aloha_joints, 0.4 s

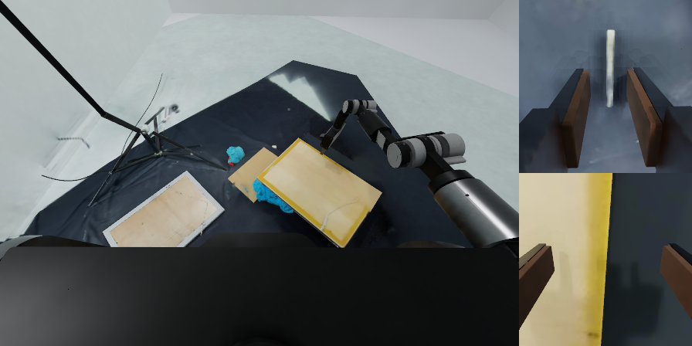R joints 166 -88 -104 2 15 74 -53, 760 -373 133, 0 0 -100, 77 -64 0, 58. L joints -55 -87 47 -110 -26 85 21, 99 737 30, 0 -1 -100, 30 -95 1, 19. Torso joints 76. Base. Camera 136 1 929, 51 0 -86, 0 -100 0
[-0.955, -1.518, 0.819, -1.922, -0.448, 1.486, 0.368, 0.26, 2.890, -1.533, -1.822, 0.027, 0.268, 1.295, -0.924, 0.78, 0.076, 0.000, 0.000, 0.000]

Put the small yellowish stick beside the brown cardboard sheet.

[-0.969, -1.526, 0.814, -1.910, -0.438, 1.482, 0.378, 0.25, 2.890, -1.533, -1.822, 0.027, 0.268, 1.295, -0.924, 0.78, 0.076, 0.000, 0.000, -0.001]
